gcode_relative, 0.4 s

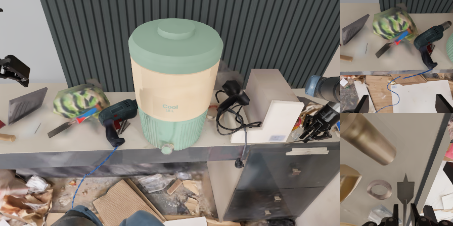R 559 -616 15, -10 42 -90, -98 -20 1, 20. L 371 367 428, 47 -1 -88, 1 -100 2, 88. Camera -109 0 774, 74 -4 -68, -3 -100 3

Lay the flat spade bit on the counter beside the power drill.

T1 G91 G1 X0.0 Y-0.7 Z7.0 A0.0 B0.0 C0.0 S20.1
